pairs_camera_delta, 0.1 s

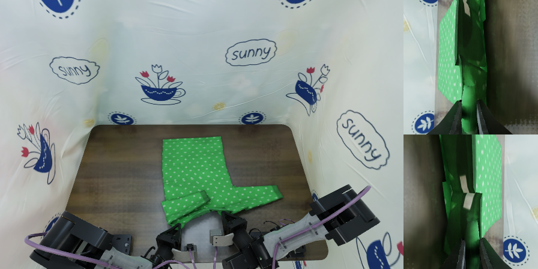R 83 300 785, -46 -43 78, -1 -88 -48, 11. L -84 334 758, 34 -47 81, 5 87 48, 11. Camera 880, 3 -56 -83

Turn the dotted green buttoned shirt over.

R: position x=-1 y=+2 z=+0 rotation rx=-0.4 ry=+0.2 rz=-0.2 grip=-11 | L: position x=+0 y=+2 z=+1 rotation rx=-0.9 ry=-0.3 rz=+0.1 grip=-11
